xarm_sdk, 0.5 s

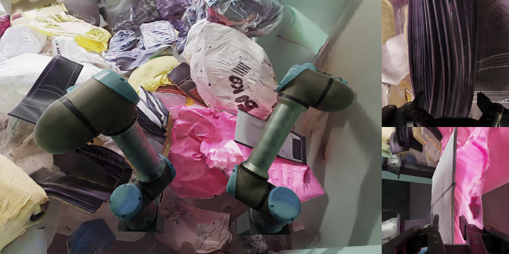R 510 -388 87, -66 57 -49, 44 -22 -87, 37. L 288 581 159, -38 20 -90, -82 39 43, 87. Camera -159 32 1140, 50 2 -87, 2 -100 -1
right.set_servo_cartesian([509.7, -388.5, 87.2, -119.2, -6.0, 52.7])
right.set_gripper_position(357)
left.set_servo_cartesian([287.9, 580.6, 158.7, 154.4, 1.1, -115.8])
left.set_gripper_position(847)

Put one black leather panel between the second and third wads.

right.set_servo_cartesian([507.0, -384.6, 85.8, -119.3, -6.0, 52.7])
right.set_gripper_position(360)
left.set_servo_cartesian([285.5, 581.4, 153.9, 154.0, 0.8, -115.8])
